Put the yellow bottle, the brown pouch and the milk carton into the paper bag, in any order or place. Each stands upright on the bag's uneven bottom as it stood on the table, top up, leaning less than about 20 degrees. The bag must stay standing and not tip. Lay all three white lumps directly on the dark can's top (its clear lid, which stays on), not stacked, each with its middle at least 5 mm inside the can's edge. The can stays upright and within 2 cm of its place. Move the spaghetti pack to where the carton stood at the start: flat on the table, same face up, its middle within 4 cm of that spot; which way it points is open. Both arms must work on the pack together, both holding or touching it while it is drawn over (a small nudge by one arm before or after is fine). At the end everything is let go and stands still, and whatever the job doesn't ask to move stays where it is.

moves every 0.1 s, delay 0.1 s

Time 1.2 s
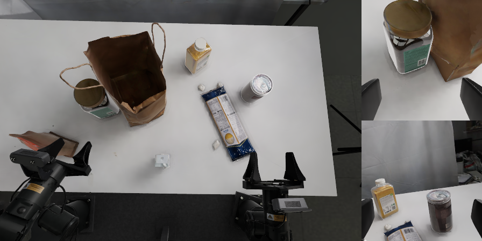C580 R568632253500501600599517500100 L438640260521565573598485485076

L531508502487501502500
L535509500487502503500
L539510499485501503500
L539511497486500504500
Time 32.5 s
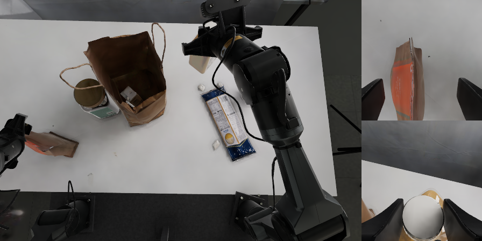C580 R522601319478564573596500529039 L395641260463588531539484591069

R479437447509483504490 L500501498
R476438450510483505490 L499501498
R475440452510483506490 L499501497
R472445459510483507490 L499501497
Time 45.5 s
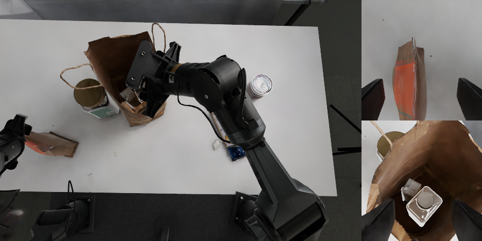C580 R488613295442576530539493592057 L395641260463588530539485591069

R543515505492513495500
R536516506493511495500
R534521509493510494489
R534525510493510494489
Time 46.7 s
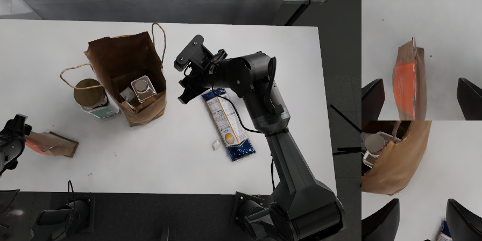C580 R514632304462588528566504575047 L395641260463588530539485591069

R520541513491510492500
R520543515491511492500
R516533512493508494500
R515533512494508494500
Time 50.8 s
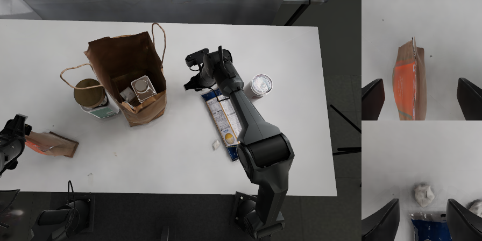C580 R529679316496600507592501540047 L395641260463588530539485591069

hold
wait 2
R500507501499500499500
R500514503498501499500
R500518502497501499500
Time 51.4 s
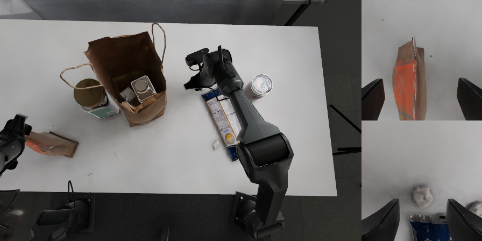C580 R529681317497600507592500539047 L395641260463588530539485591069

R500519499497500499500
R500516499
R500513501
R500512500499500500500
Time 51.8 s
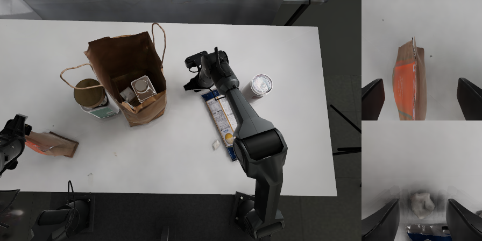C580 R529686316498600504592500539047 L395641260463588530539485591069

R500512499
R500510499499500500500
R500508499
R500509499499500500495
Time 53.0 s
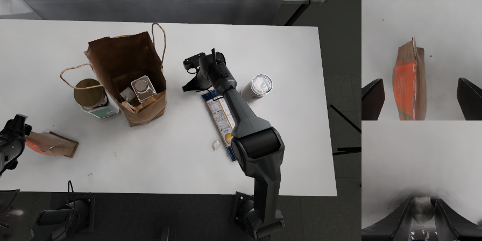C580 R528688316498600503592500539020 L395641260463588530539485591069

R503506500500500500490
R503506500500500500491
R503505500500500500495
R503494500501500500495
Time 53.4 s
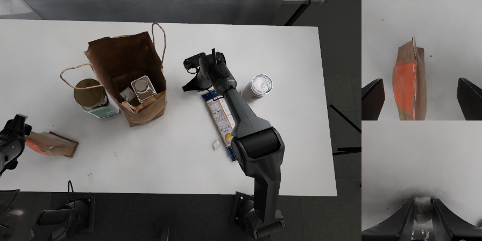C580 R528688316498600504592500539018 L395641260463588530539485591069

R503484500502500501495
R504472500504501501505
R505462500505501502500
R514454500506504502500
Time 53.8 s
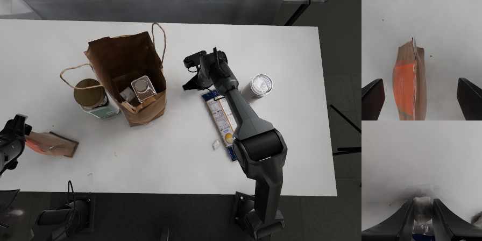C580 R528681317497600508592500539018 L395641260463588530539486591069

R523451499506507502500
R537451498507511502500
R546452498507514502500
R554456497507517502500
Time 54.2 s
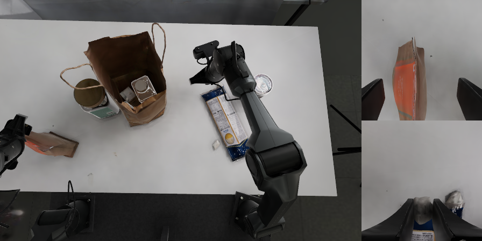C580 R537665318495599517595499530018 L395641260463588530539486591069

R558459496507518502500
R554467495506516501500
R548474495505514501500
R542480495504512501500
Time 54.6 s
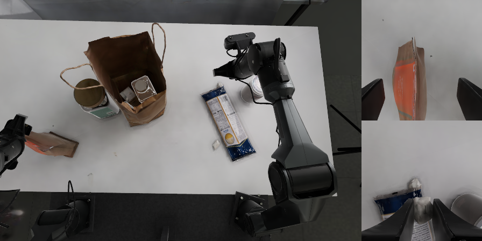C580 R554653318498597525599499512018 L395641260463588530539486591069

R541485495503511501500
R542488495503511501500
R539490495503510501500
R526493496502507500500
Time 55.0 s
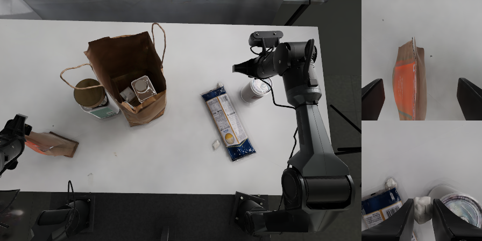C580 R568649317500596527600500499018 L395641260463588530539486591069

R520499497501505500500
R518503498500505501500
R519505498499505501500
R519505498500505501500
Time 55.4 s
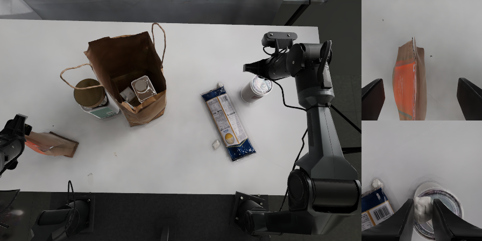C580 R574648316502596527600500493018 L395641260463588530539486591069

R512505498499503501500
R506508499
R502509500498501501500
R501511500497500501500
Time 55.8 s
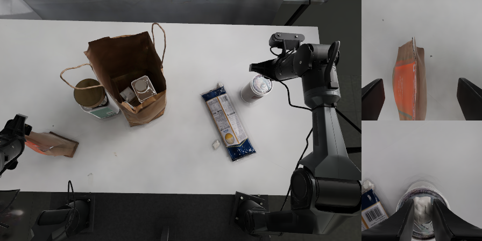C580 R577650316502597526600500491018 L395641260463588530539486591069

R501512500497500501500
R501511500497500501500
R501508499
R501505499
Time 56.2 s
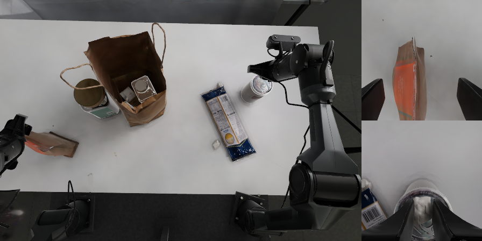C580 R577653316502597522600500491018 L395641260463588530539486591069

R500502499
hold
hold
hold
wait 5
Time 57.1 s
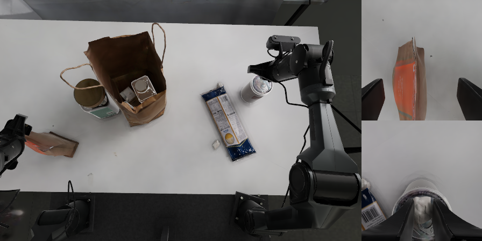C580 R577654315502598522600500490018 L395641260463588530539486591069

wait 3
R500503501499500500500
R500507501498500500500
R500509501
R500509501
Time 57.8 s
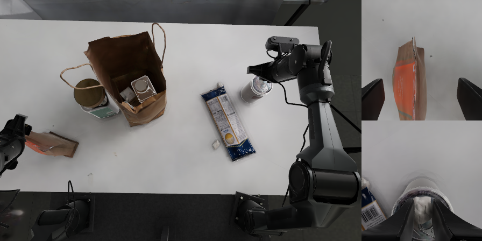C580 R577656315502598520600500490018 L395641260463588530539486591069

R500505501
R501503501
R500501502500500500514
R500501502500500500509
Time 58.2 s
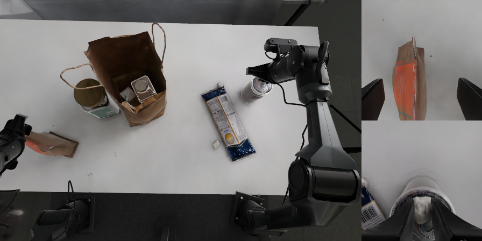C580 R577657315502598520600500490023 L395641260463588530539486591069

hold
hold
hold
hold
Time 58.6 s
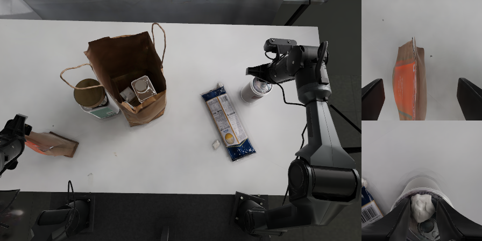C580 R577658315501598519600500490027 L395641260463588530539486591069

R500499501
R500488502504499500500
R500478502506500499500
R495471496508502500520
R491467490508505500520
R484478478505510501509
R477490470501514502500
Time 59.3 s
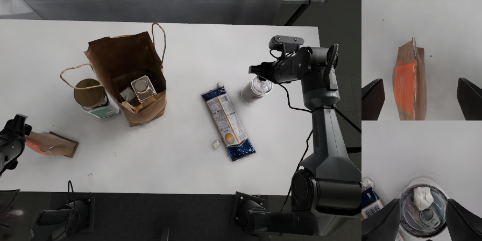C580 R576650313502597526599502487046 L395641260463588530539486591069

R480498474499512502500
R481505474498513502500
R481509471498515502500
R482511472497514502500
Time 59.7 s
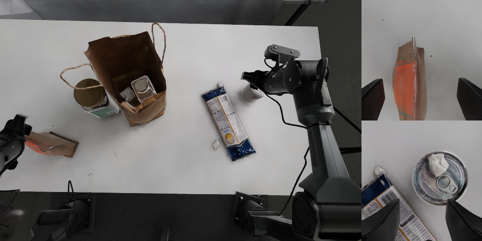C580 R568650303502597523595505470046 L395641260463588530539486591069

R481513471497515502500
R481516471497516502500
R483515473497515501500
R483517473497515502500
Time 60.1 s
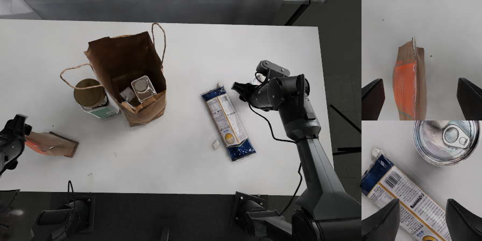C580 R562655293503599517588506453046 L395641260463588530539486591069

R482518472497516502500
R485516475498514502500
R484517474497515501500
R483519472497516502500
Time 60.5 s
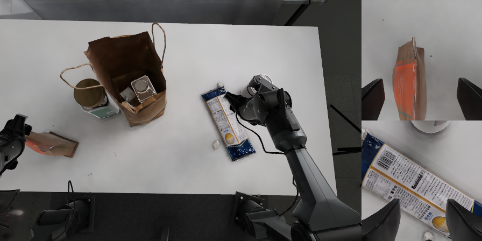C580 R557661284502599512579505439046 L395641260463588530539486591069

R485517476497514501500
R486518475497515501500
R484519473497517502500
R486516476498515502500
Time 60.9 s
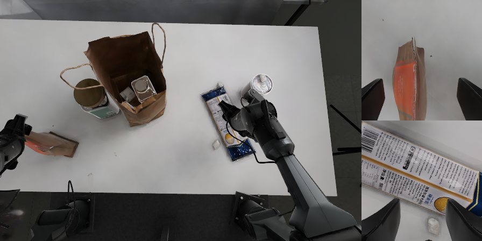C580 R552668276503600507567503426046 L395641260463588530539486591069

R486517476497515502500
R486516477497514502500
R486515477497514502500
R491509484499509502500
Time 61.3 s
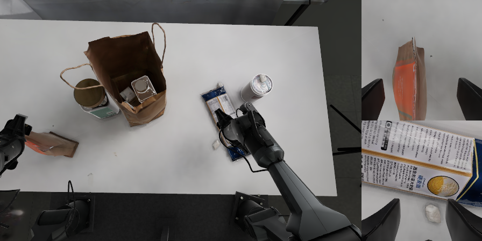C580 R548673269502600503554501416046 L395641260463588530539486591069

R492508487499507501500
R493507488499507501500
R493508487499507501500
R494508487498506501500
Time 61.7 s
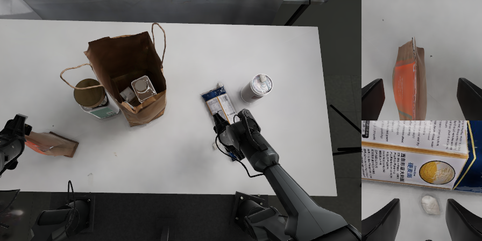C580 R546676265501600502547501412046 L395641260463588530539486591069

R495506489499505501500
R495505490499504500500
R495505490499504500500
R496505490499504500500
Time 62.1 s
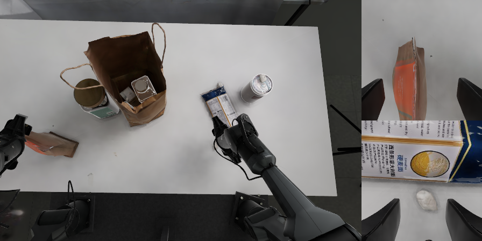C580 R544677263500600501543501410046 L395641260463588530539486591069

R496505490499504500500
R497504492499503500500
R498502494
R499501496
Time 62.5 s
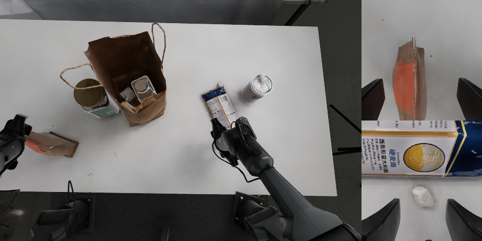C580 R543679262500600500539500408046 L395641260463588530539486591069

R500501496
R500501496
R500501496
R500501496
R500501496
R500501496
R500500498
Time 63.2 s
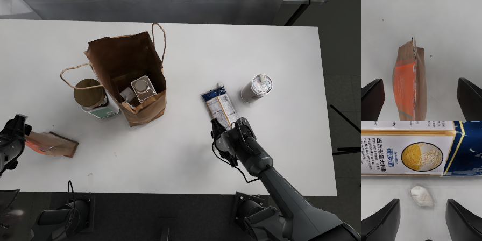C580 R543679261500600500539500408046 L395641260463588530539486591069

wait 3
R498502500500497500500
R497504500500494500500
R497509501501492501500
R497515500500491501500
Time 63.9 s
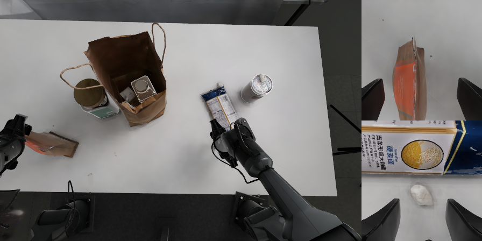C580 R543679261500600501542501409046 L395641260463588530539486591069

R498519500499493500500
R499520500499495500500
R500518499
R500517499
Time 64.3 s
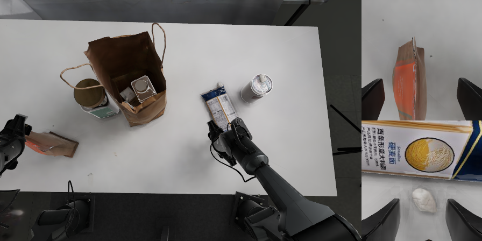C580 R542685261499600501547501411046 L395641260463588530539486591069

R501515497498499499500
R502514494497499498500
R503511493497499498500
R503509494497499498500
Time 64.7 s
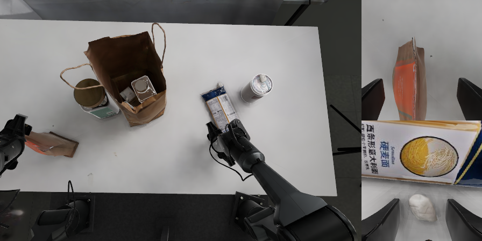C580 R542688261499600500547500412046 L395641260463588530539486591069

R503509493497499498495
R503509493497499498495
R504510492496499498490
R504511492496499498490
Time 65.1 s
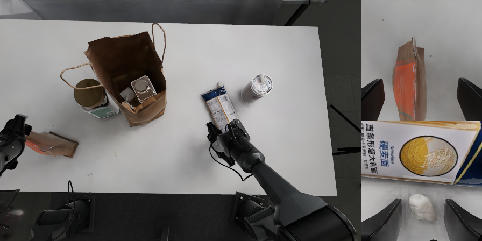C580 R542688260499600500547500412038 L395641260463588530539486591069

R504510493496499498490
R504509493497499498490
R503507494497499498490
R503507495497499499490
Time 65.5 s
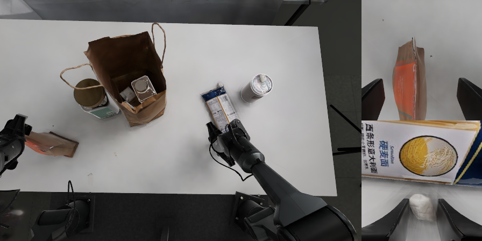C580 R542688260499600500547500412026 L395641260463588530539486591069

R502506496498499499490
R502505496498499499490
R502505497498499499490
R501504498499499499495
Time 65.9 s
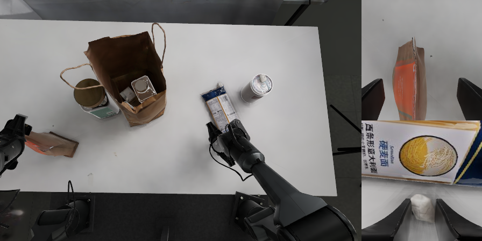C580 R542688260499600500547500412023 L395641260463588530539486591069

R501493499499499499495
R501482499499499499495
R501470503501498500505
R501462506502497500500
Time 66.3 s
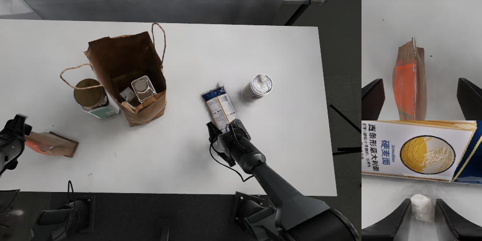C580 R542684261499600501547501412023 L395641260463588530539486591069

R506457514503492499500
R512455520504486498500
R519457528505481496500
R524460532506478495500
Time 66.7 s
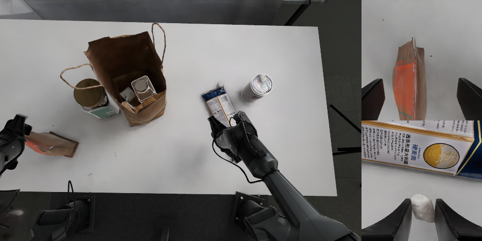C580 R543670267498600506556506418023 L395641260463588530539486591069

R527465535506476494500
R528468536506475494500
R528472535506476493500
R528476534505477493500
